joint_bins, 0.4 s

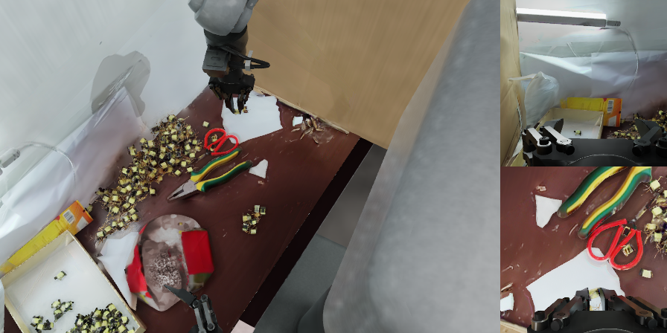R joints 48 54 -128 100 39 -18 -35, 393 -266 71, -6 -4 -100, 95 31 -7, 16. L joints 124 -69 -30 -135 -7 -1 -8, 292 191 218, 94 -15 -31, -16 -99 -2, 89. Camera 122 195 842, 21 -40 -89, -89 -46 0

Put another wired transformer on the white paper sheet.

105 142 132 116 177 83 165 0 128 128 128 128 128 128 128 255
